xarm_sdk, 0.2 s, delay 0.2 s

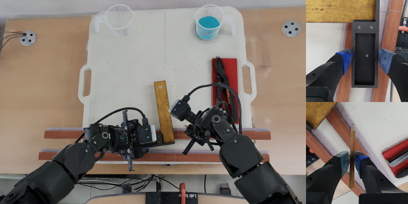R 278 -68 80, 11 16 -98, 82 -58 0, 6. L 249 73 58, 9 -54 -84, -99 -15 -1, 38. Camera 134 -7 887, 27 7 -96, 1 -100 -7
right.set_servo_cartesian([278.4, -67.8, 79.7, -179.9, -11.4, 54.6])
right.set_gripper_position(54)
left.set_servo_cartesian([248.6, 73.5, 57.6, -179.2, -33.0, -81.9])
left.set_gripper_position(346)

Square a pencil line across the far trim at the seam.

right.set_servo_cartesian([278.7, -66.8, 80.3, -180.0, -11.3, 54.2])
right.set_gripper_position(0)
left.set_servo_cartesian([235.7, 70.9, 57.8, -179.3, -32.5, -90.4])
left.set_gripper_position(0)
